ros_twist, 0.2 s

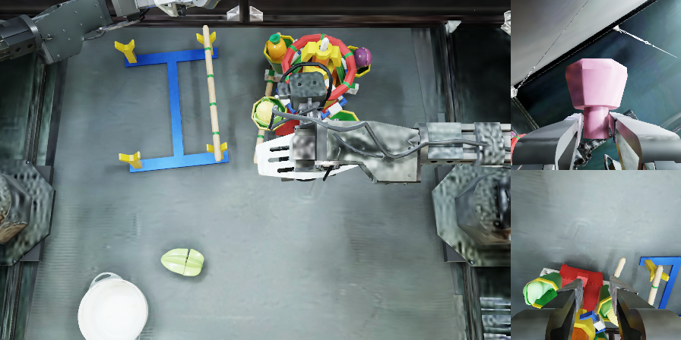R 44 -96 197, 17 3 -98, -10 99 1, 25. L 264 -6 360, 11 -97 21, -54 12 83, 24. Camera -151 -21 908, 26 0 -97, 0 -100 0

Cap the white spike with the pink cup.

right_twist: {linear: {x: 0.000, y: -0.002, z: 0.000}, angular: {x: 0.00, y: 0.00, z: 0.00}}
right_gripper: {position: 0.024}
left_twist: {linear: {x: -0.036, y: -0.103, z: 0.038}, angular: {x: -0.21, y: -0.68, z: -0.01}}
left_gripper: {position: 0.000}
